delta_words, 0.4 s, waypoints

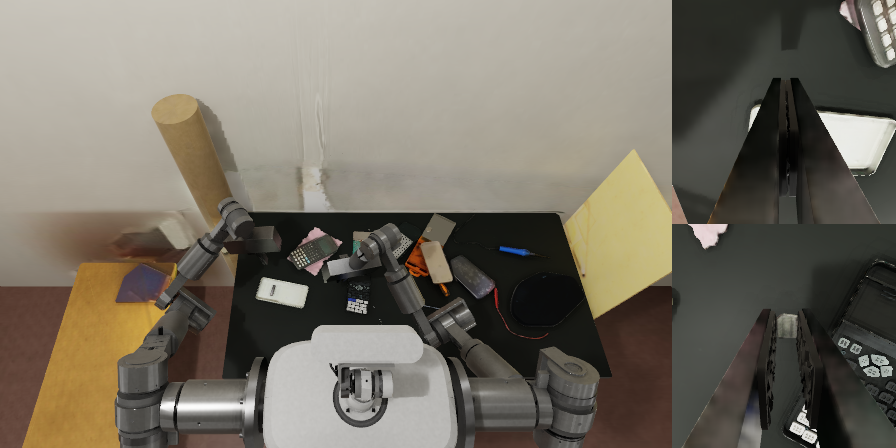R 30 1257 571, -23 96 16, 94 17 29, 10. L -223 1228 624, 18 98 0, 98 -18 -2, 0. Camera 1316, 1 85 53, 100 -1 0

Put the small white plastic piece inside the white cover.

R left 120 near 30 tipaway 5 tipleft 7 close 4 L away 1 tipaway 0
